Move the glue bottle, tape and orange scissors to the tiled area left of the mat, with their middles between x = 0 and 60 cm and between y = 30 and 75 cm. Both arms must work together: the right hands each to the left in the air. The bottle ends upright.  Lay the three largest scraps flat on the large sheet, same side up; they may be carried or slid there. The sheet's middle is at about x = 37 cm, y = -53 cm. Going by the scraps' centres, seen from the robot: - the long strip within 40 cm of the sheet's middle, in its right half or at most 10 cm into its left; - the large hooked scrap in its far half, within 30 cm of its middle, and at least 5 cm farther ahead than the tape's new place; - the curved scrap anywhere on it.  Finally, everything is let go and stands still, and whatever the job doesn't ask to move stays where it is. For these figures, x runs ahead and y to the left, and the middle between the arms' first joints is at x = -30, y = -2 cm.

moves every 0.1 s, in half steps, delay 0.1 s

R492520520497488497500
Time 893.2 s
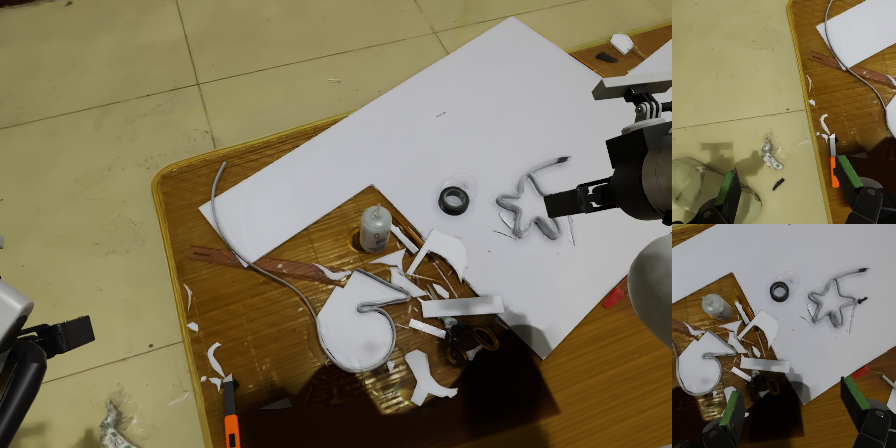C560 R575640344488589545597500526087e602594198 L414640296487589544596499529088e473596159

R484538539492476491500
R469568574485462487500
R463580593482452484500
R460590605480446483500
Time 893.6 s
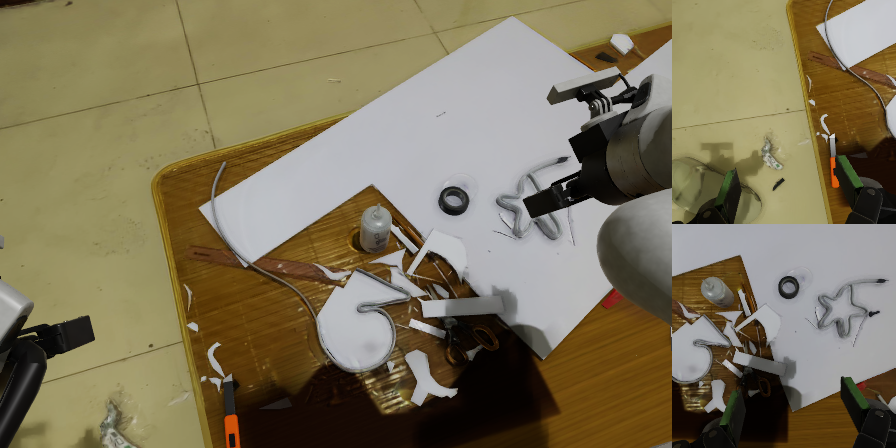C560 R571651353487593535588495547087e603583213 L414640296487589544596499529088e473596159

R462590605482444482500
R459588600482442482500
R457590600482442484500
R451586594485438495500
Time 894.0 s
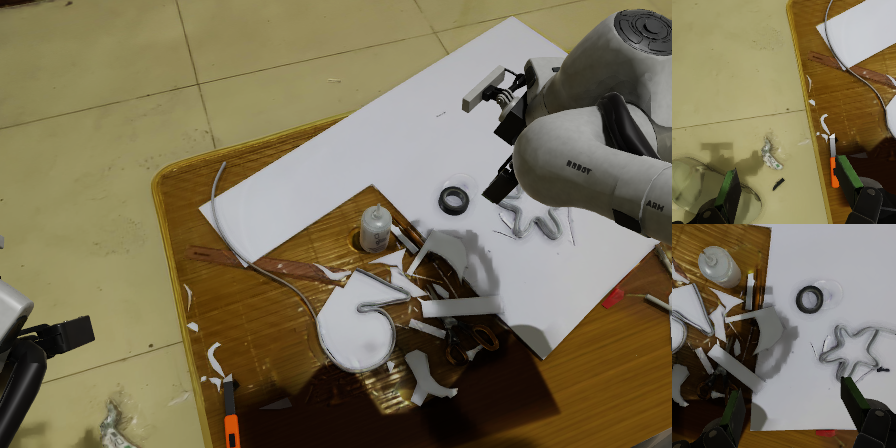C560 R562671374490598516559493581087e597568252 L414640296487589544596499529088e473596159

R467548555491462503500
R465544548491462508500
R478524525494468505500
R461540532492466519500
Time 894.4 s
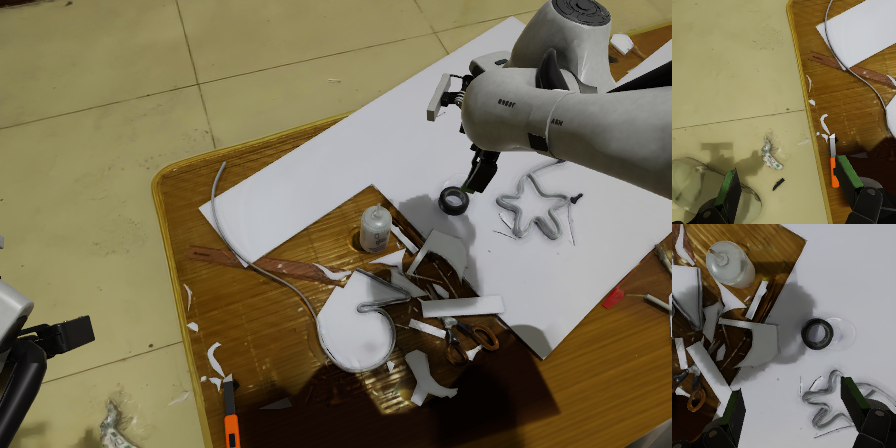C560 R554683385486599505529500596087e584569274 L414640296487589544596499529088e473596159

R473524515499470518500
R462524516495462530500
R471520512498470520500
R456522507497468539500
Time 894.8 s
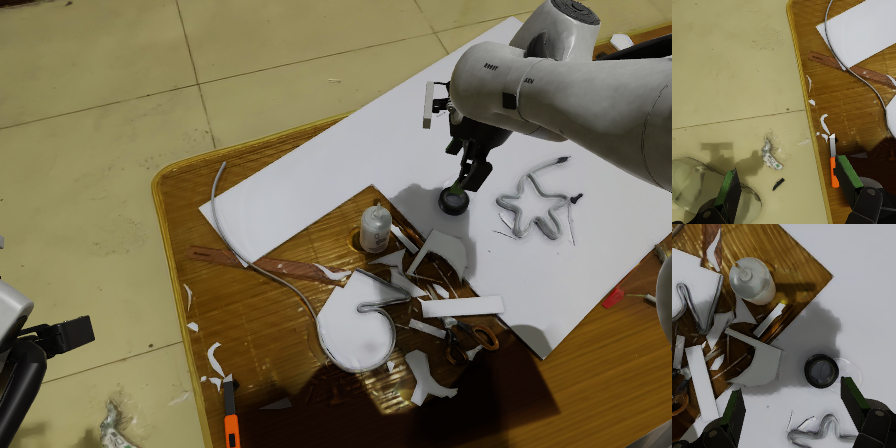C560 R547689389471596496503505600087e577573284 L414640296487589544596499529088e473596159

R447516488498454554500
R433524480496454561500
R431540485497462551500
R434544484498478529500
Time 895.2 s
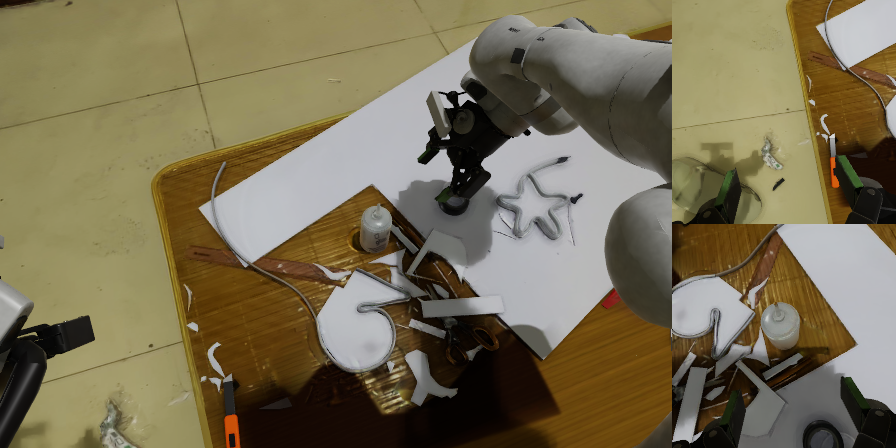C560 R536695385442579480471503596087e574578295 L414640296487589544596499529088e473596159

R455536489498492512500
R481512494
R494504500
R503500505
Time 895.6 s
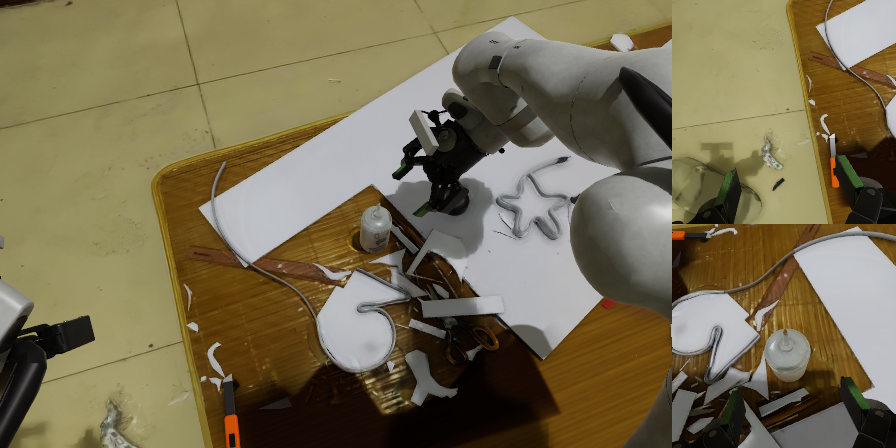C560 R527701383437573475464501593087e572583301 L414640296487589544596499529088e473596159

hold
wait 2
R480520492
R459540483501498502500
R446558477
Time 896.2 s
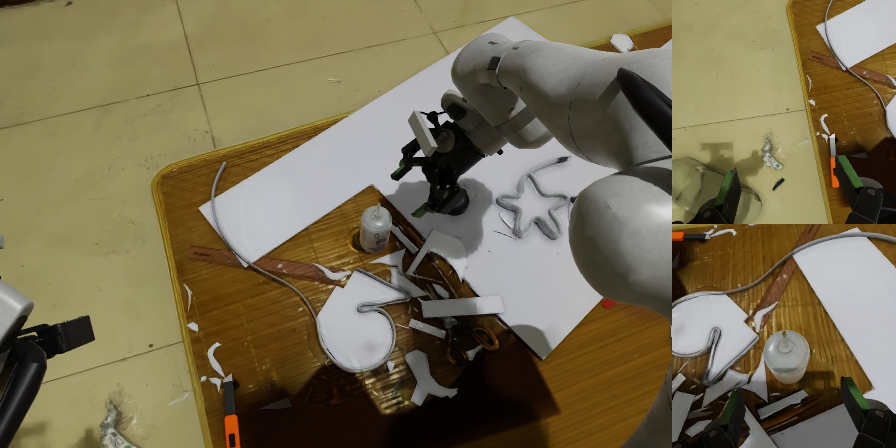C560 R525703382436573475464500593087e571583302 L414640296487589544596499529088e473596159

R449558482
R462544488
R469536491
R485518495500502500460
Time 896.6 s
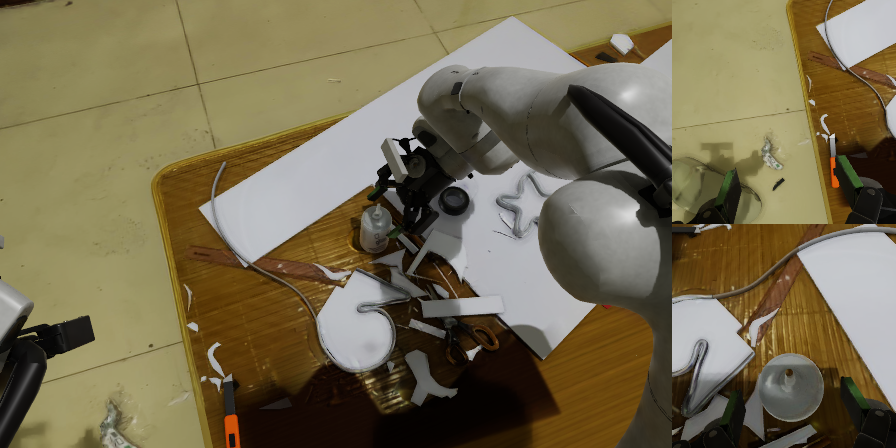C560 R515714378436573475463500593087e566586305 L414640296487589544596499529088e473596159

R494506498500502500460
R502498501502500501460
R501498498502500501460
R501498498500500500460
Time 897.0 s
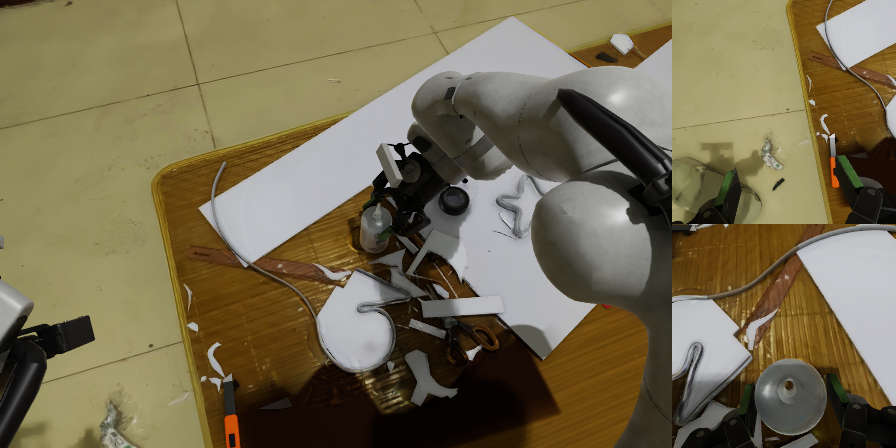C560 R514715378436573475463500593063e566587306 L414640296487589544596499529088e473596159

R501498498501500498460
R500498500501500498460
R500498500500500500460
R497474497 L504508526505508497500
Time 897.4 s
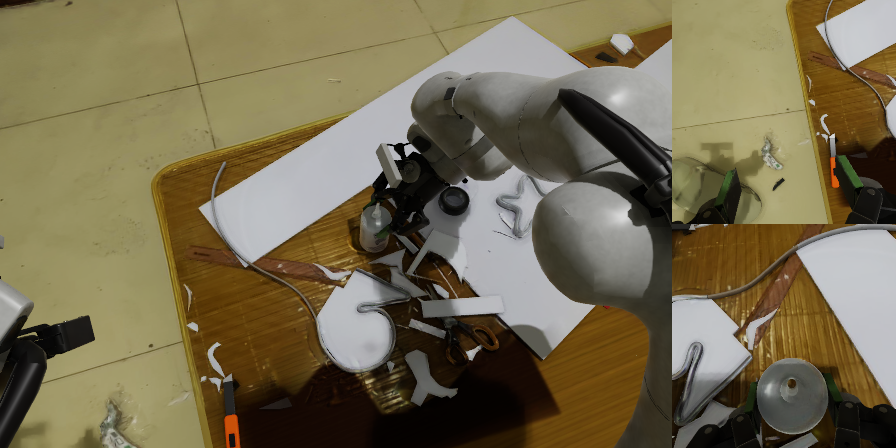C560 R514715378436573476464499593058e566587305 L414640296487589544596499529088e472595160

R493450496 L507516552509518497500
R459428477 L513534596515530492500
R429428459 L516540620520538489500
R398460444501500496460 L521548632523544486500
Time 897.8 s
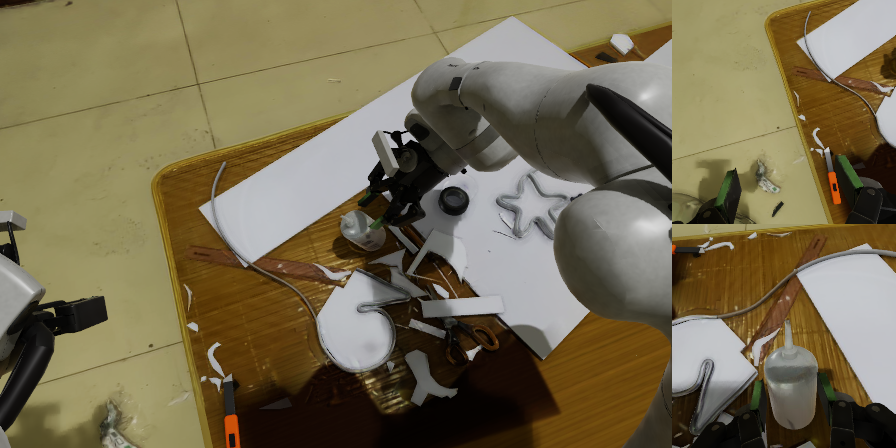C560 R508704375435572475464499593047e567582299 L416645310498585553599495513088e461588165

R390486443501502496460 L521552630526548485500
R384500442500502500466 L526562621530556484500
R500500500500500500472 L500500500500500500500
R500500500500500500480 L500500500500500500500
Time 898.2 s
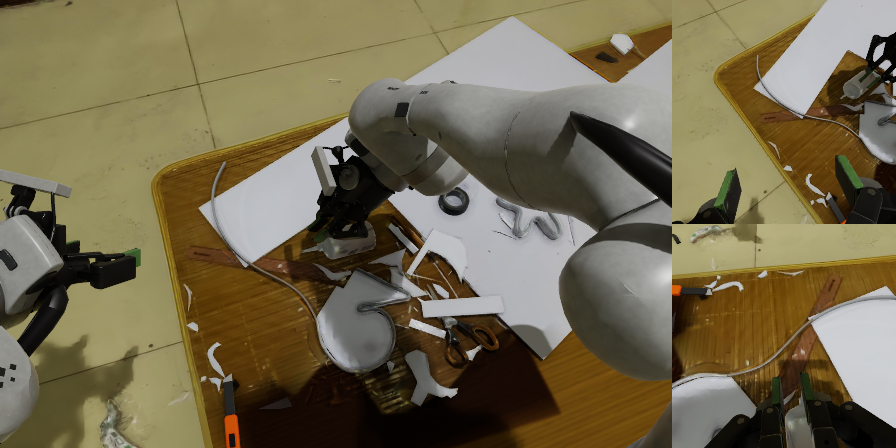C560 R487700364437573476463499593015e564579292 L421655333523575562597486481088e434577183

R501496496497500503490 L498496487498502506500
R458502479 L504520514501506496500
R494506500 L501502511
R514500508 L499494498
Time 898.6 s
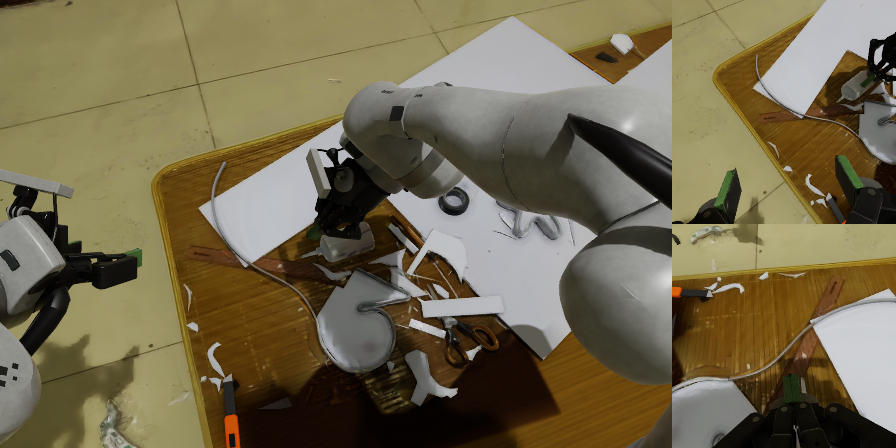C560 R486700363436573475463500593000e563579292 L421655333523575562597487480088e433577183

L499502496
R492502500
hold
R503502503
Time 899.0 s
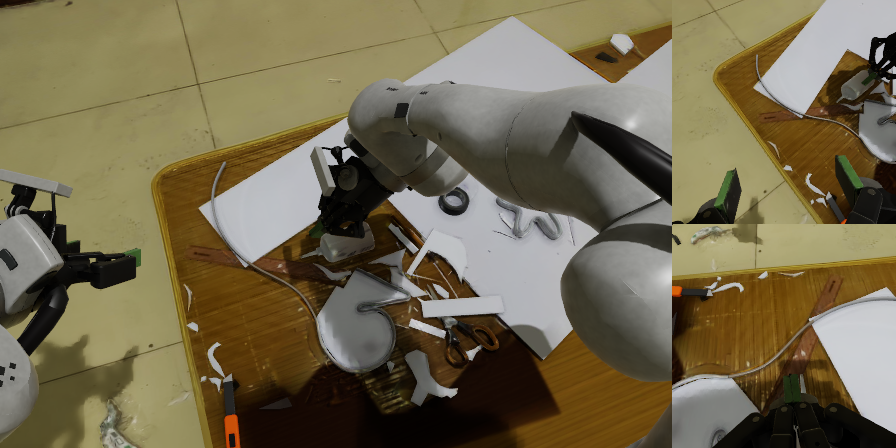C560 R487700363436573475464500593000e564579292 L421655332523575562597487480088e434577183

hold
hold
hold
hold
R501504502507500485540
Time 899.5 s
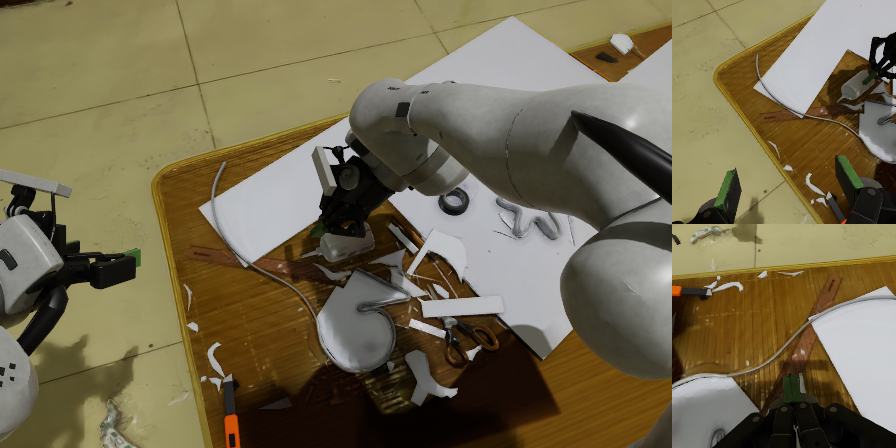C560 R487700363436573475464500593000e564579292 L421655332523575562597487480088e434577183

R501508504511500472540
R500512506517502451540
R505514510521504439540
R508518515525504430540
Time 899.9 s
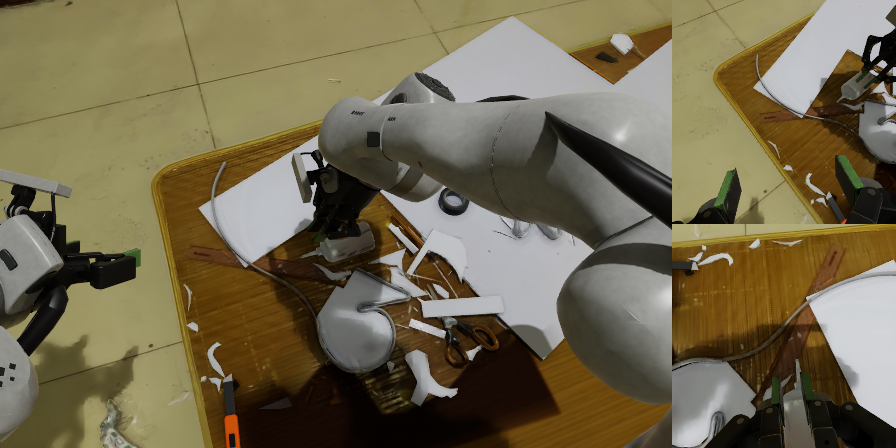C560 R488703365456588483464500593024e561579289 L421655332523575562597487480088e434577183

R507518512526504428540
R511520520528504427540
R510518522528504427540
R506518521524504436534
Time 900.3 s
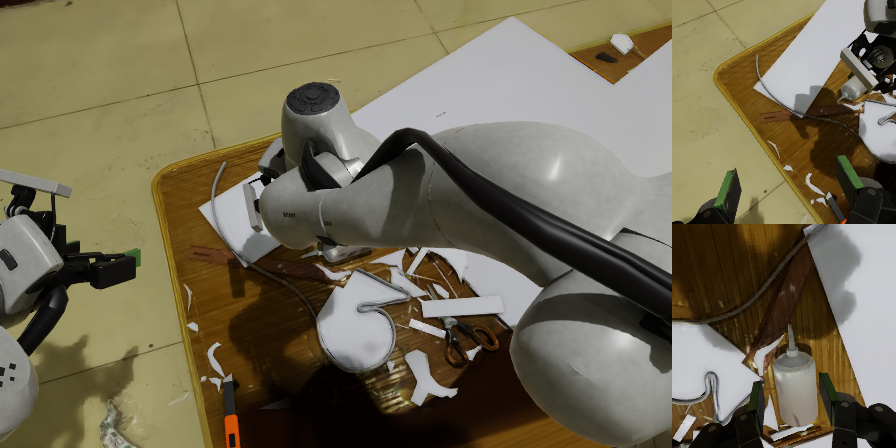C560 R489707367506600502466500594058e550582286 L421655332523575562597487480088e434577183

R505522518521504444525
R505534516515502463517
R501540511510500480508
R502522507504500493500
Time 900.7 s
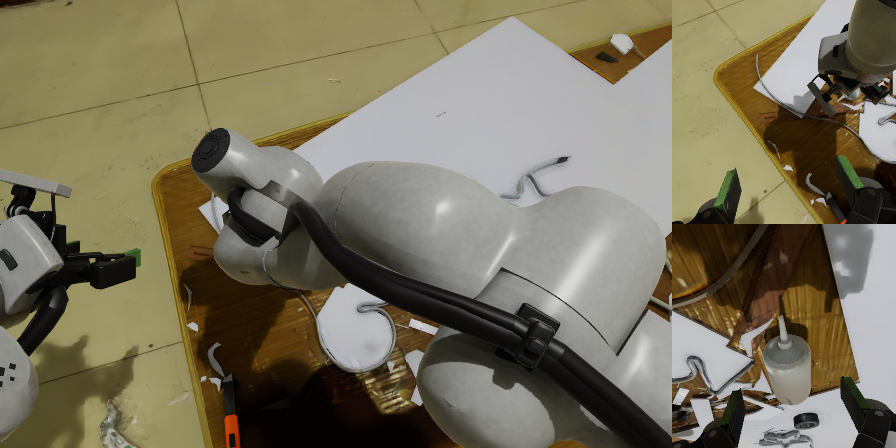C560 R490714369540591514467500595087e536592286 L421655332523575562597487480088e434577183

R502500507
R498492501
R502496499
hold
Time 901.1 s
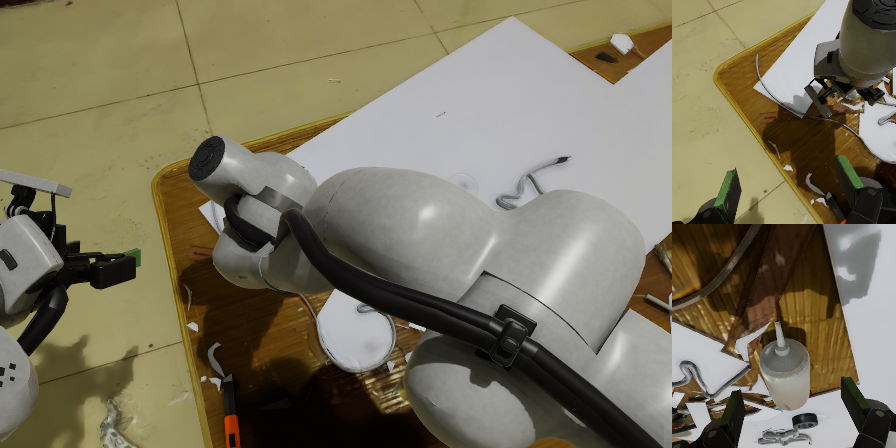C560 R490715370542590515468500595088e534594286 L421655332523575562597487480088e434577183

hold
hold
hold
hold
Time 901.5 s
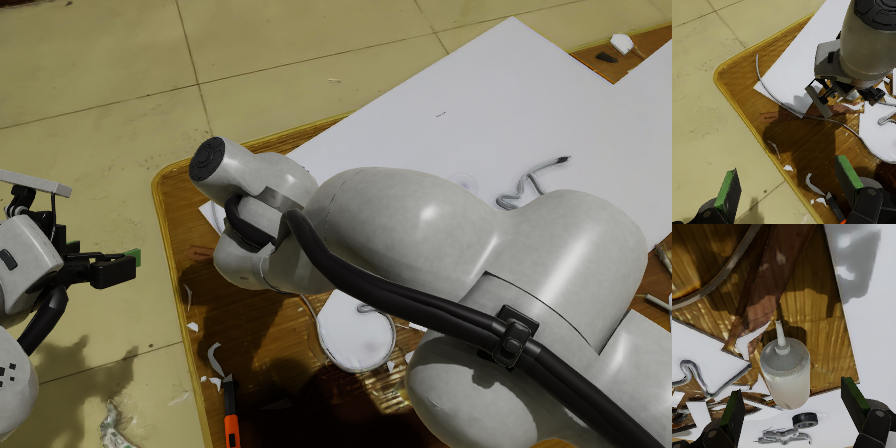C560 R490715370542590515467499595088e534594286 L421655332523575562597487480088e434577183

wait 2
R512520502497498503500
R527538502496494505500
R532552505497496503500
R527550506
R511538505
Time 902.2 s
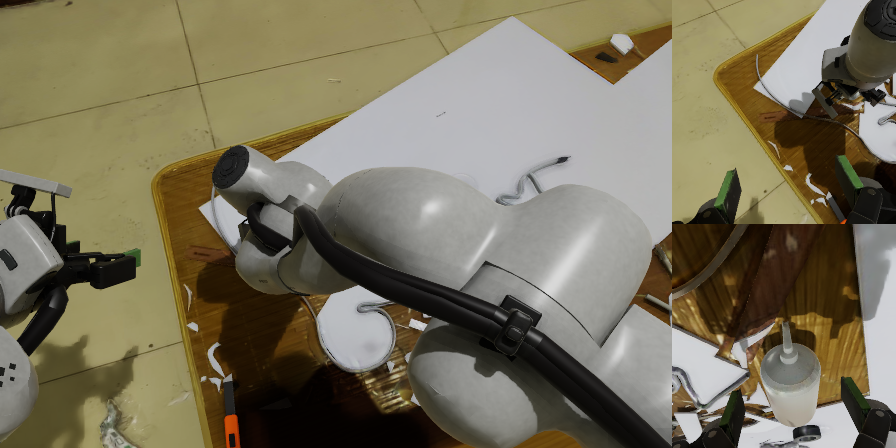C560 R496723371540591514465500594088e535594288 L421655332523575562597487480088e434577183

R505532506
R501514504499500502460
R499504502500500500460
R499502502500500500460
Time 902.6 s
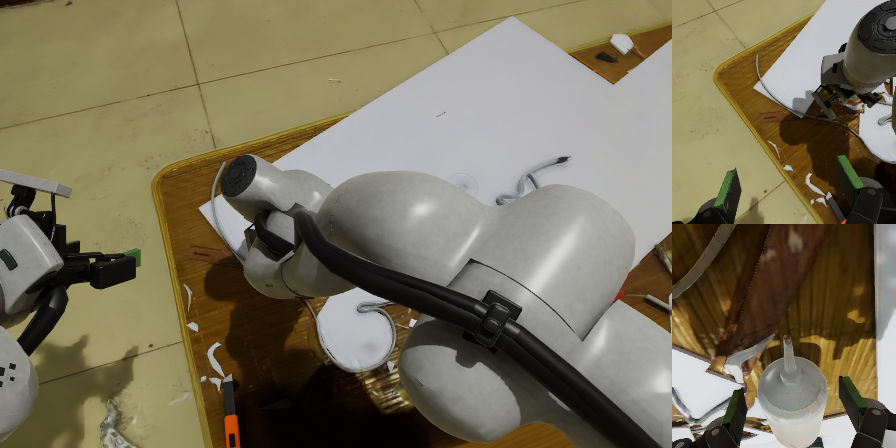C560 R497728371540591515465500594080e533596289 L421655332523575562597487480088e434577183

R498502499500500500460
R500500500500500500460
R500500500500500500460
R500502500500500500460
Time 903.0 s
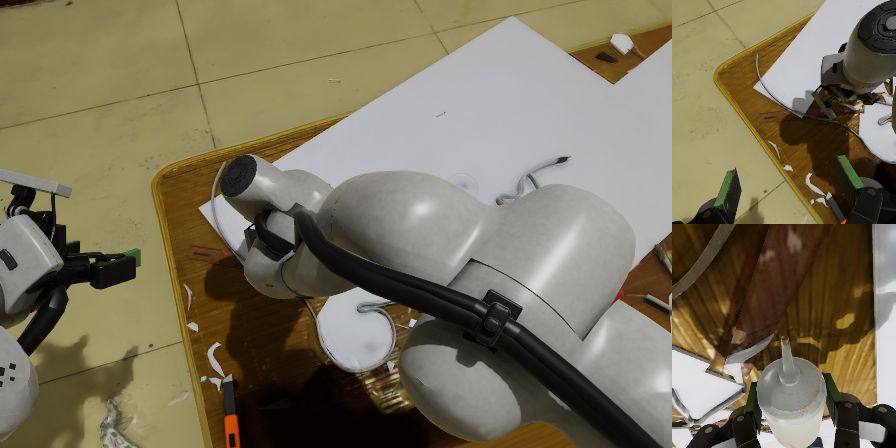C560 R497728371539591515465500594058e533596289 L421655332523575562597487480088e434577183

R500502500500500500460
R500476500 L505512504505508497500
R500450500 L508526507509516497500
R493406496496500507490 L517546512516526490500
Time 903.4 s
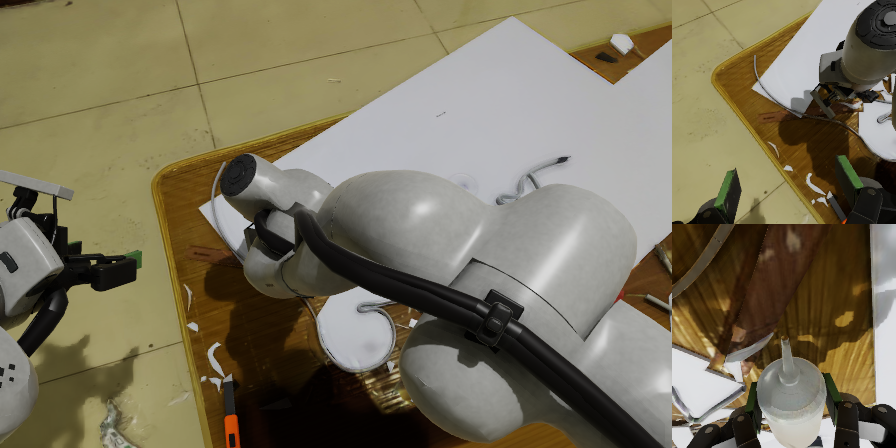C560 R497726372539591515465500594057e535594289 L421656332525574562596487476088e431578183

R486384490493500515490 L521558515520534489500
R466412475484500539490 L523570520525542487500
R447450463476500558490 L525576522526546485500
R438484462474500565490 L524580524526548485500
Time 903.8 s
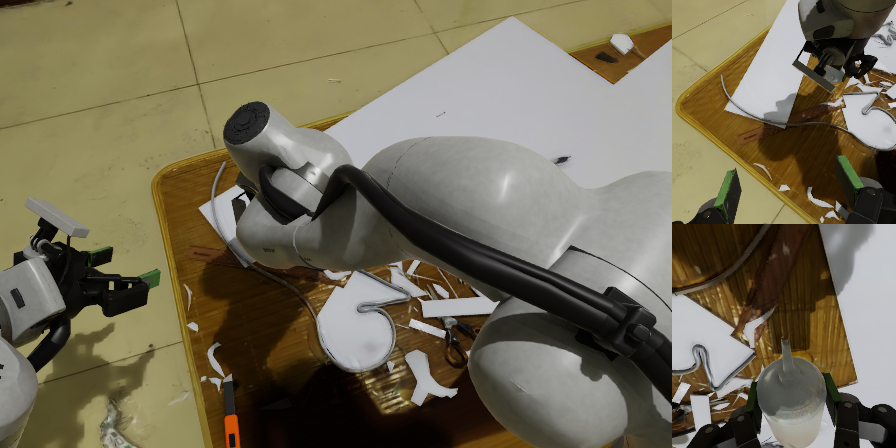C560 R491706368521598508465500594057e546584285 L426669335547563562585486449088e410586188

R438488462476498564490 L522580523526550485500
R431488458476498564490 L521582521525548487500
R433486461476500566490 L523584522525548487500
R433484465476500566490 L534582525522542488500
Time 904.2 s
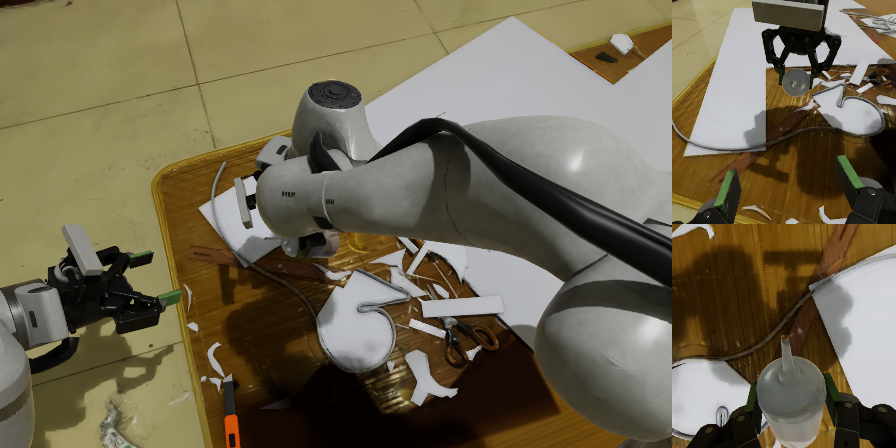C560 R477703360475596490465501594057e556580287 L433686338574546550559491420088e386605200

R433482465478500566490 L546580529520538489500
R433482465476498566490 L559566533514526494500
R433482467476500566490 L563554534507516496500
R442484476481500557490 L556536530504506501500
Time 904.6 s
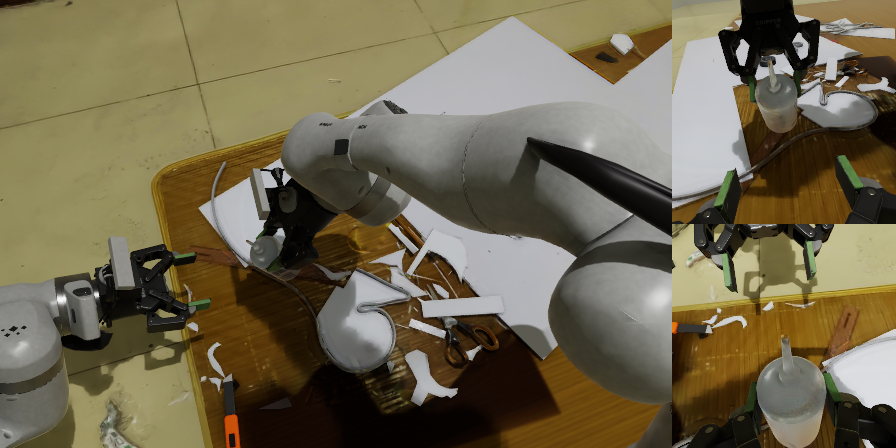C560 R464700352434571474464501593057e559581292 L445701344587534535538499408088e374623215

R450486479485500548490 L547528523
R463488485490500533490 L537520517
R475490492493502523490 L533518514
R486492498497502511490 L523516513
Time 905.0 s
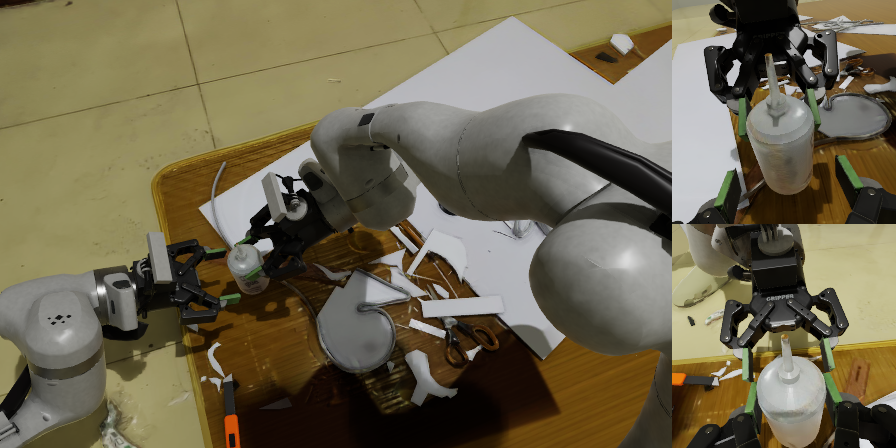C560 R456698348417545468464501593057e560585300 L455705348588534534536500407088e373628224

R492492500 L520514510
R497496503 L508510507500500500460
R497496503 L501506502500500500460
R497496503 L495506503500500500460
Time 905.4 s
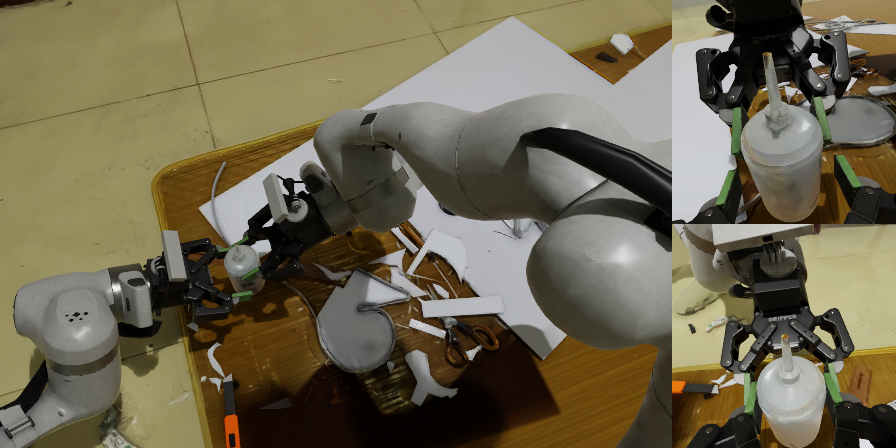C560 R455698347415542467464501593057e560586301 L459707349588534534536500407081e373630227

R497496503 L498504501499500502460
R498496501 L498504501499500502460
L498504499500500500460
L500504500500500500460
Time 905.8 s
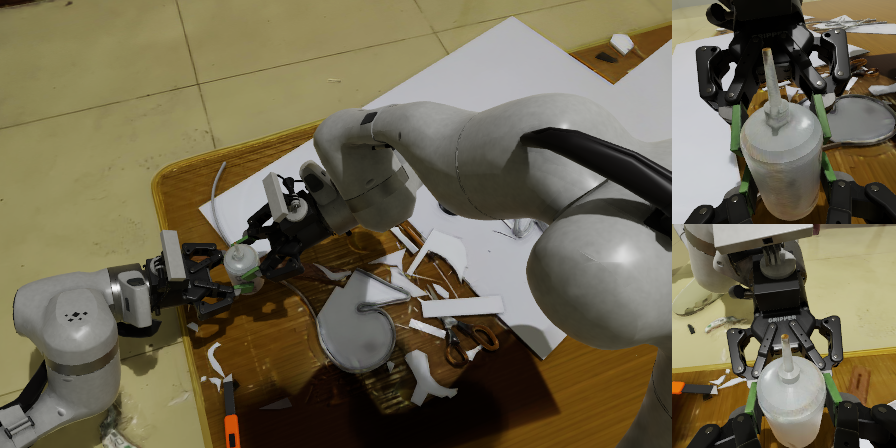C560 R454698348415542468465500593057e560586301 L458707350588534534536500407058e373630227

L500504500500500500460
hold
hold
R499496502500500500530
R499496502500500500530
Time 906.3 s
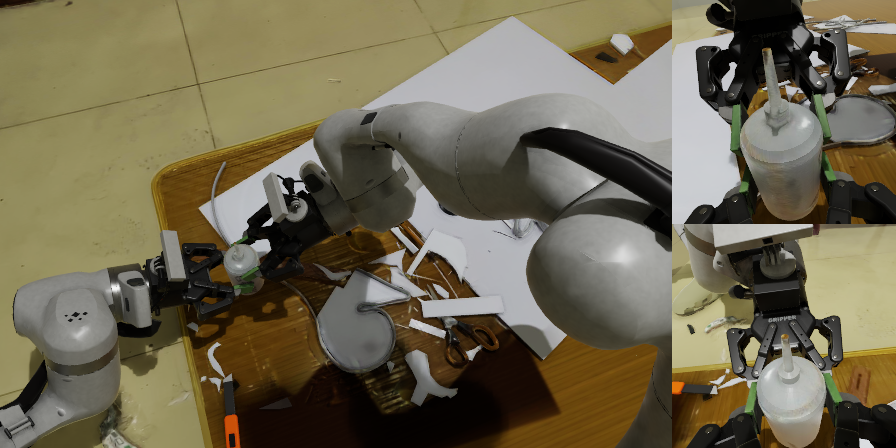C560 R454698348415542468465500594057e560586301 L458707349588534534536500407058e373630227

R522486509500500500530 L479502494
R550484515501500498523 L460496488
R587482524491510487514 L417492483500496500490
R606484528482522476506 L391496481500494500490
